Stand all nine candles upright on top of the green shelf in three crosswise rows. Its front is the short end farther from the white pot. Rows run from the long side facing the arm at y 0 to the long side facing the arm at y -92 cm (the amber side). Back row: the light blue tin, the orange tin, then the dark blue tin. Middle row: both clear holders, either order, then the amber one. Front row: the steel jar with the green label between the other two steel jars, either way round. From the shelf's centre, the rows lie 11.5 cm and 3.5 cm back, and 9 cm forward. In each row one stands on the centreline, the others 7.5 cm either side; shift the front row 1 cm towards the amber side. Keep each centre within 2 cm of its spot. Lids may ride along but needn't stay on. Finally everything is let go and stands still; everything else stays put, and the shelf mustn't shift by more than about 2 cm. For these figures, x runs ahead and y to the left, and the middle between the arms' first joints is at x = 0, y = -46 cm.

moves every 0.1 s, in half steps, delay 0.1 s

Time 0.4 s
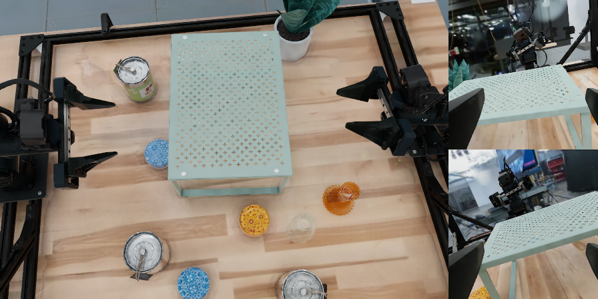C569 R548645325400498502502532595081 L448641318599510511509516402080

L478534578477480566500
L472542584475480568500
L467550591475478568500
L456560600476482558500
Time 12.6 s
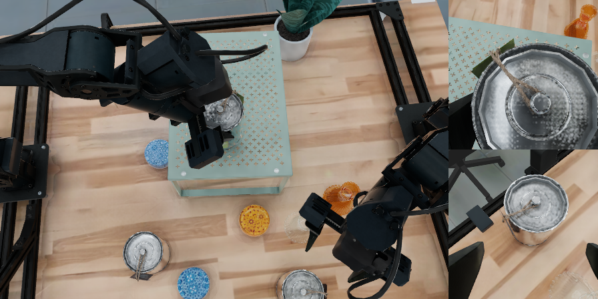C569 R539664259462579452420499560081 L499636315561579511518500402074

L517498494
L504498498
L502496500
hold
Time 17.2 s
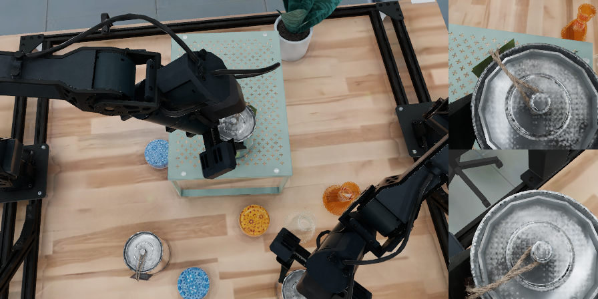C569 R528681247462579451421499561075 L501645315561579511519499402078

R500502500500500500460 L500494500
R500498500500500500460 L502492500
L502496500
hold
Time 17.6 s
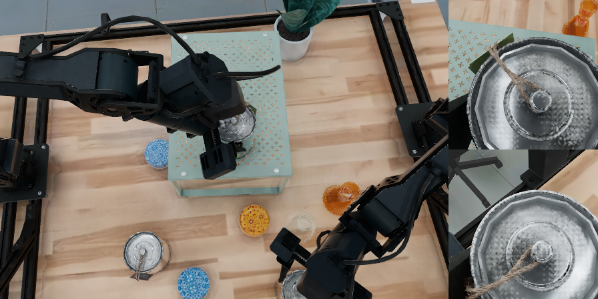C569 R528681247462579452421499561075 L502644315561578511519499402079

R500486500 L492486499
R500476500 L484478496
R497454510 L474464495
R494436518 L470458495
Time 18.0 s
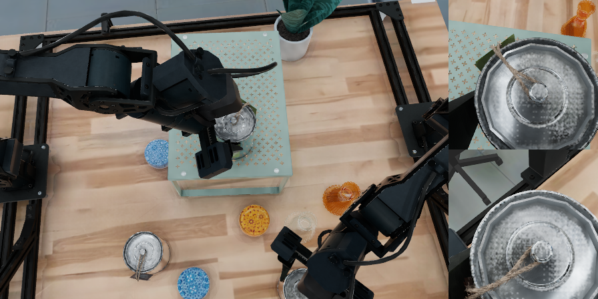C569 R529679248463580453421500561075 L499641315561578511519499402079

R492414537498506504490 L473462493
R493404552498510502490 L476472496
R492398563500514502490 L465494486
R491398571500516502490 L454508477
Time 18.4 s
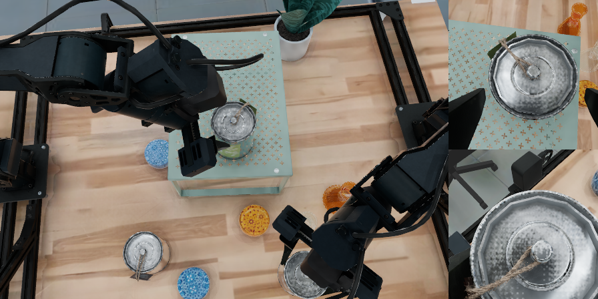C569 R527661257460579454425500566075 L493634313561578511518499402079

R492404578500520500490 L428530457500502500500
R492410584498522500490 L409542443500506500500
R493424592500522502490 L400550430500510498500
R492434598500520502490 L403552426500512496500
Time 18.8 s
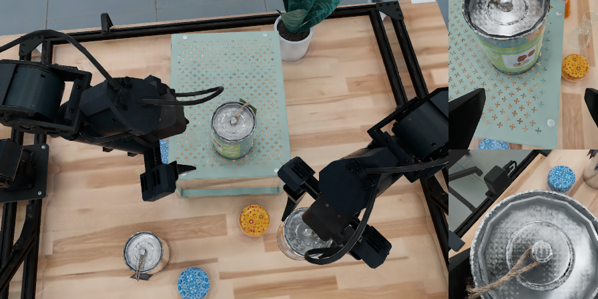C569 R525643274454579461435499576075 L476641302562578509514499401079

R491454606500520500490 L408558418501520494500
R493466612500518502490 L412560413501526494500
R490482616500516502490 L417564407499536492500
R490490616500512502490 L421566408499540490500
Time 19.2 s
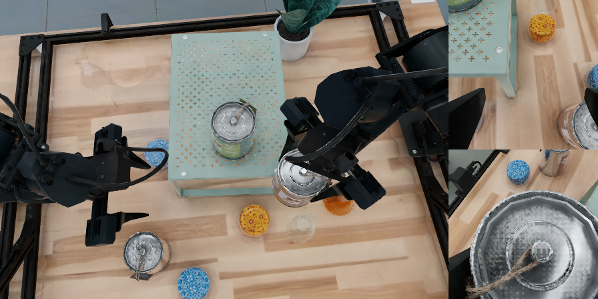C569 R523637296449579468446499584075 L458653285566575497497499400079

R492496600500508500490 L428560420499538490500
R492498584 L430554433499532492500
R495498552 L450536457498518496500
R497500532 L467522473498508498500
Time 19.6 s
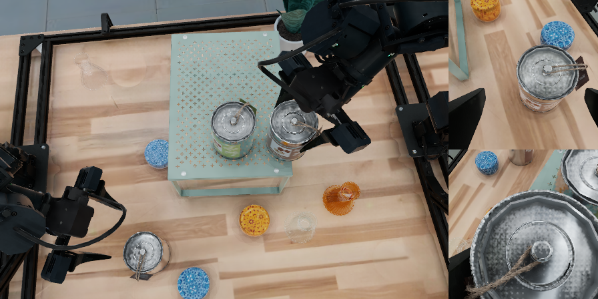C569 R521637313448580469449499586075 L445663271568571481474499404079

R499498512 L487510491
R498498502 L496504498
R500498498
hold
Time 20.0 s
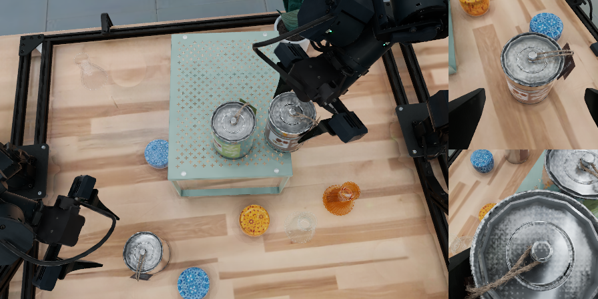C569 R521637315448580469449500586075 L443664270568570480474498403079

R498496500
R500496498
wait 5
R494508499502502500490 L508508499
R488516501 L517516496
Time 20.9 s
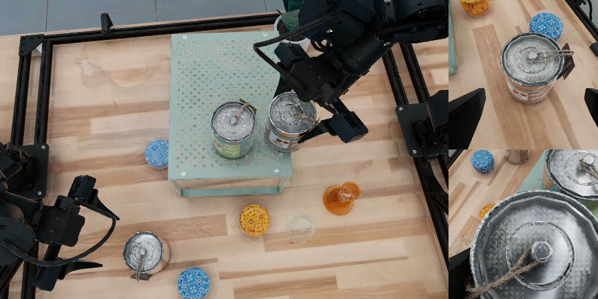C569 R521637315447579469449499586075 L444665270569570480474499403079

R486524501 L533536491
R488528501 L547552489
R492526499 L549554489
R496522500 L543548488
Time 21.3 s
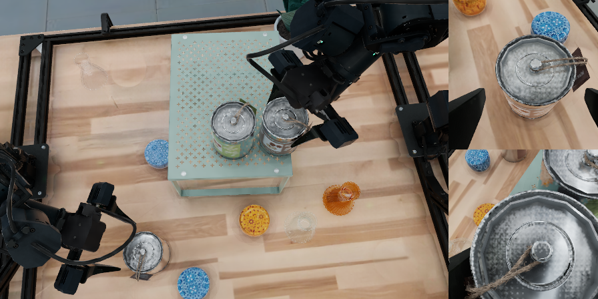C569 R519641314447579470449499586075 L451672268569570481474499403079

R498514500 L535540489
R500508502 L531536491
R500508502 L523526494
R500506500 L515516495
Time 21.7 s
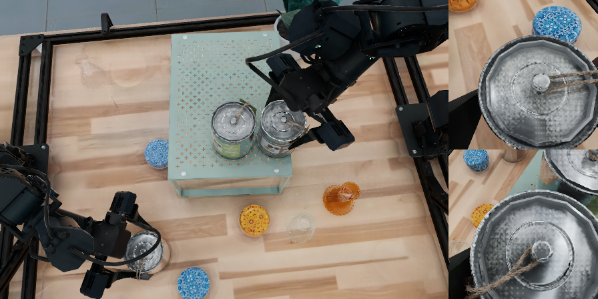C569 R518643314446579470449499586075 L458680266568570480474498403079

R502506500 L506508499
R502506502
R502506502
R500504500
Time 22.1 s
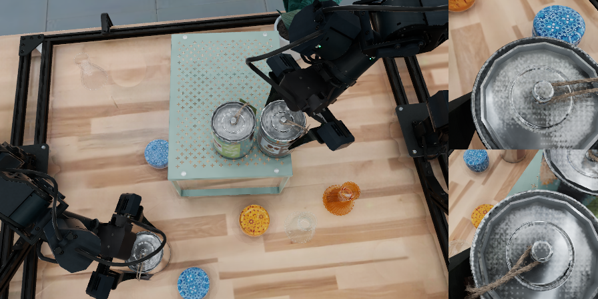C569 R518643314446579470449499586075 L459681265568570480474498403079

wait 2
R500502500500500500514 L500500500502500500460
R500502502500500500507 L500500500500500500460
R500504500500500498506 L500498498500500500460
L500500500500500500460
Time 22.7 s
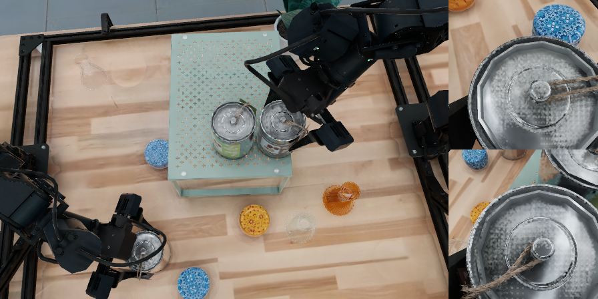C569 R519644315447579470450499586080 L459681265568570480474499404074

R500496500 L500500498500500498460
hold
R506492503 L500484500
R510484505 L502468502
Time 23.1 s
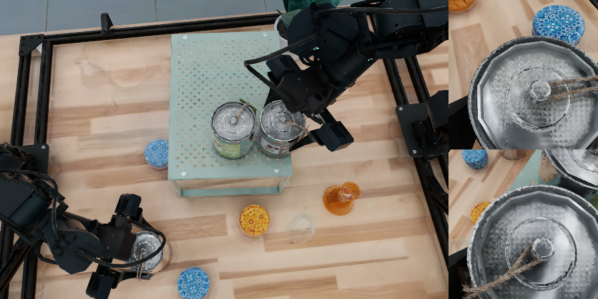C569 R519644315447579470450499586080 L459681265568571481474499404074

R517470510 L509434511
R523464512 L518410522
R523462512 L525384535498498498490
R523464512 L528372541500496498490
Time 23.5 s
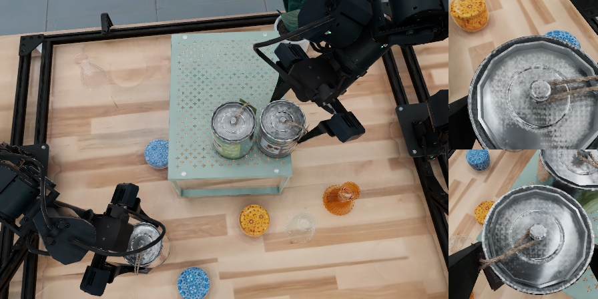C569 R523637317447579470450499586080 L462665269568571481474499403074

R521476506 L531370551500494498490
R518484500 L530378557
R533488489498506504500 L533400570500494498490
R550486483495514508500 L534418580500494498490
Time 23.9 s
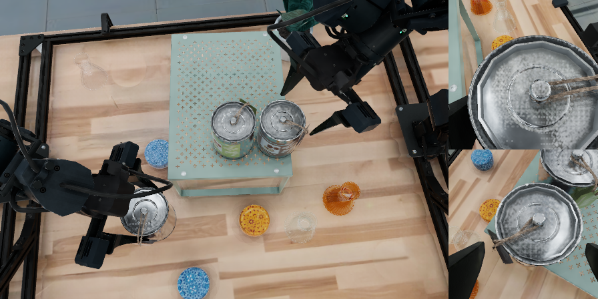C569 R527633317446579470450499587080 L468641281569570484478499402074

R571484473493522513500 L536452600500494500490
R586482468490526515500 L539474614500496500490
R579488472493520511500 L535494612500496498490
R569492477495514508500 L532502606
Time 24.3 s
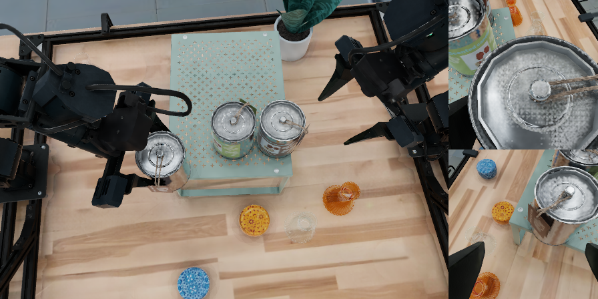C569 R543630311435572476465500594080 L475635303570571487483499402074

R548498483498506502500 L523506573
R531496489 L516504546
R512498497 L507502515
R504498498 L504498504
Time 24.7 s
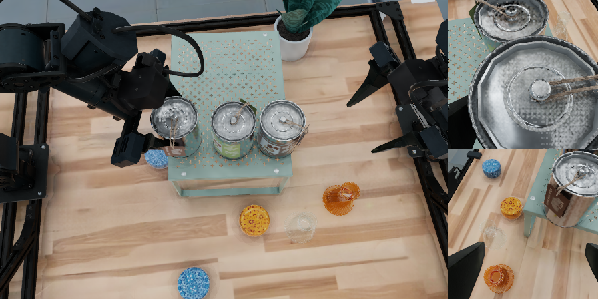C569 R550629309434571477466499594080 L478637314570570487483498401074

L502496498
L502496498
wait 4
L510512501
L516526502
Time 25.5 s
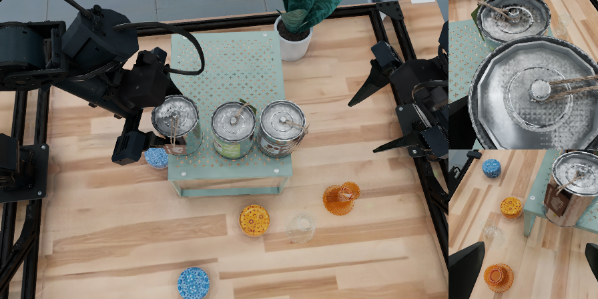C569 R550629309434571477467499594080 L479637314570570487483499402074

L514534501
L508534503
L504524502
L500516500
